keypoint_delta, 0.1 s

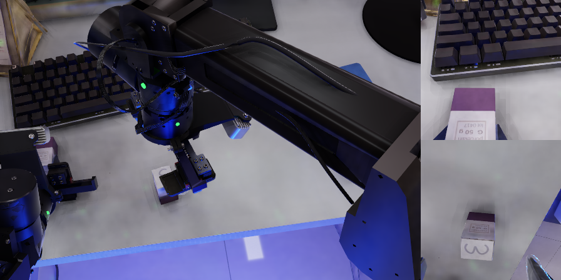R -54 521 307, -4 100 2, 42 4 -91, 76. L -251 596 348, -13 43 89, 99 1 15, 32. Camera 611, 0 84 55, 100 0 0

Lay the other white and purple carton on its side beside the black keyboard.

R497504503504503488494497494 L500500500495500499504500501
